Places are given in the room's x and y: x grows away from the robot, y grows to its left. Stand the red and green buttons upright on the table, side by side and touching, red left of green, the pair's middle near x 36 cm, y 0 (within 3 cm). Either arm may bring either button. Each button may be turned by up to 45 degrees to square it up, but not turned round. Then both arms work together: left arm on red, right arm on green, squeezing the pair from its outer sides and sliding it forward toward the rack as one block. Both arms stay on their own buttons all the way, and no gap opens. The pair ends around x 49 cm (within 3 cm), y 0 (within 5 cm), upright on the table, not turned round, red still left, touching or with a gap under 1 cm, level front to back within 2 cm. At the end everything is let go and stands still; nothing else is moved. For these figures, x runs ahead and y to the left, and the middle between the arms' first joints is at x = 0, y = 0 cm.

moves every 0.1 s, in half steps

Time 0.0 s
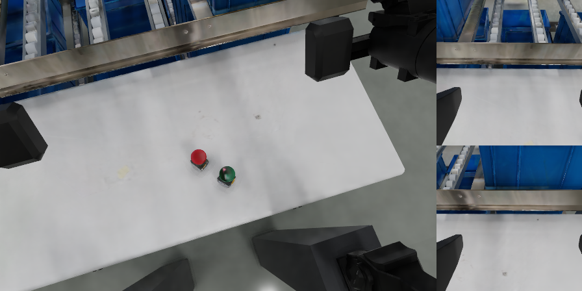C572 R543579320474562574595503530087 L426580286478563575596501527086

L506508504499500498500
L522528519495500493500
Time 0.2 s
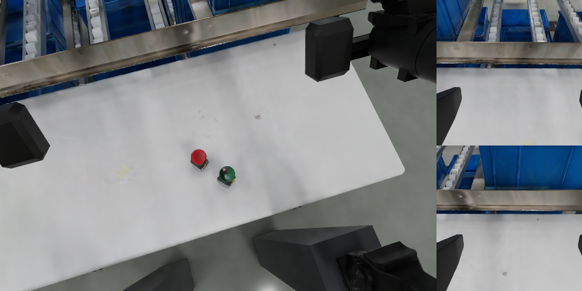C572 R543579320474562574595503530086 L427581287479563575596500527086

L548556537488502485500
L573584547480502480500
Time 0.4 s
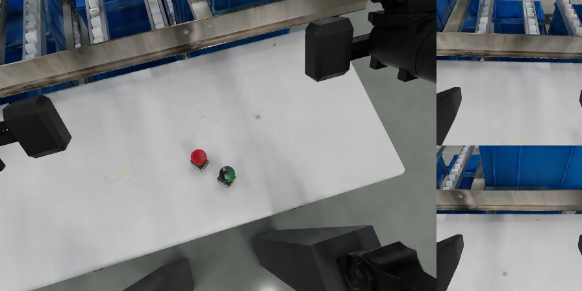C572 R543579320474562574595503530086 L433588291483568571596496526086

L597606549475502479500
L621626544473502480500
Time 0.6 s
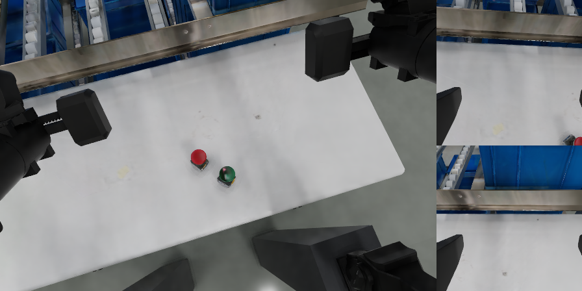C572 R543579320474562574595503530086 L443599296489575565596491526086

L637640530470500483500
L647646509468500489500
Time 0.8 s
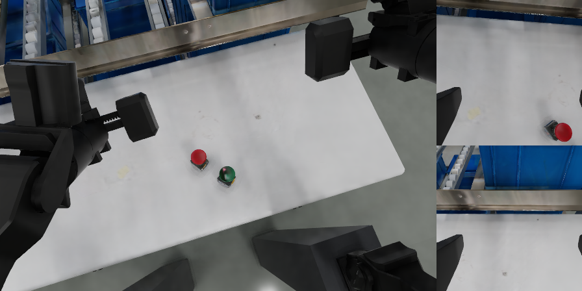C572 R543579320474562574595503530086 L458614298493582557596489527086

L649644487468498495500
L639642467470498500500
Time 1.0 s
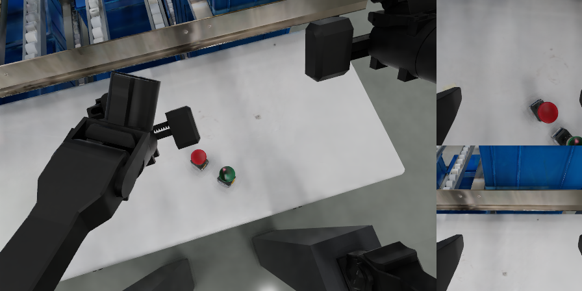C572 R543579320474562574595503530086 L472628296494588547595491529086

L625632451476498505500
L602612442481498507500
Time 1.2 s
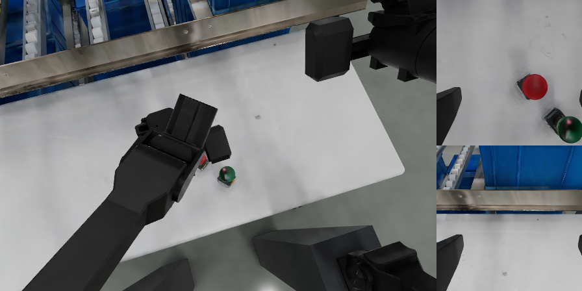C572 R543579320474562574595503530086 L484641291492591540595495530086

L580592444486500509500
L553568454492498507500
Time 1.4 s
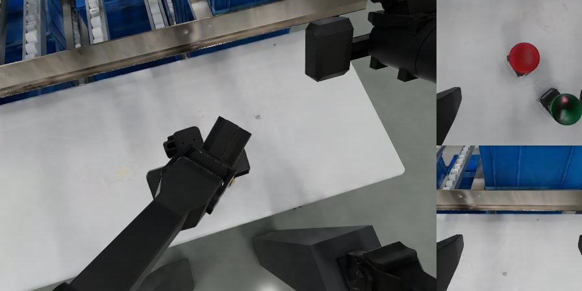C572 R543579320474562574595503530086 L491649285489593536595499531086

L529542470496500506500
L512516487
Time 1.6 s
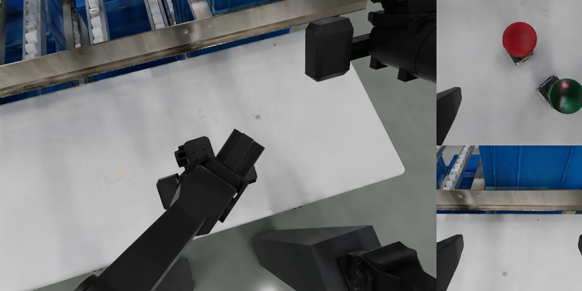C572 R543579320474562574595503530086 L494653283488593535595501531086

L504504499
L501500502
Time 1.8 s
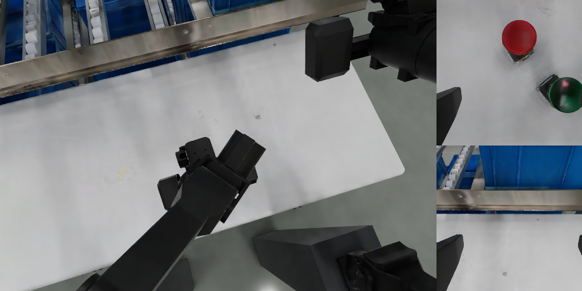C572 R543579320474562574595503530086 L494653283488593535595501531086

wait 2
L497518520
L489564566
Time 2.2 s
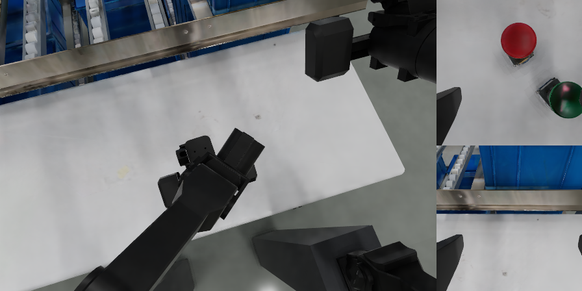C572 R543579320474562574595503530086 L493656286487593535595501531086

L475604599
L472596585
